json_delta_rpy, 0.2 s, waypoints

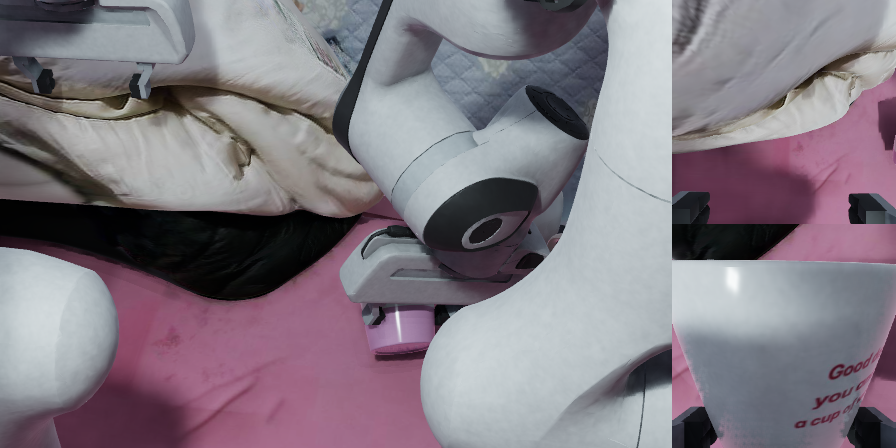R 285 -82 80, -8 40 -91, 43 -81 -39, 71. L 325 227 312, -2 -2 -100, 3 -100 2, 78. Camera -397 -101 885, 70 10 -71, 14 -99 0

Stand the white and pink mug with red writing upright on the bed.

{"right": {"position": {"x": -9.8, "y": 1.1, "z": 1.4}, "rotation": {"roll": 5.5, "pitch": -9.4, "yaw": 7.7}, "grip": 0.86}}
